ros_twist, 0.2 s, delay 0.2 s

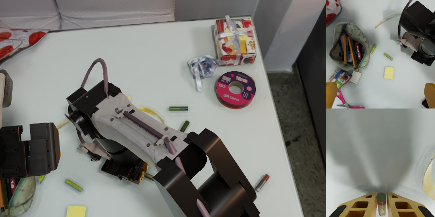R 316 57 13, -15 -25 -96, 86 -51 -1, 9. L 272 228 301, 44 0 -90, 0 -100 0, 94. Camera 60 32 786, 46 -4 -89, -9 -100 0

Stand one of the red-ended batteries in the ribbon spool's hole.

right_twist: {linear: {x: 0.026, y: -0.094, z: 0.079}, angular: {x: 0.50, y: -0.42, z: -0.42}}
right_gripper: {position: 0.003}
left_twist: {linear: {x: 0.000, y: 0.000, z: 0.000}, angular: {x: 0.00, y: 0.00, z: 0.00}}
left_gripper: {position: 0.094}
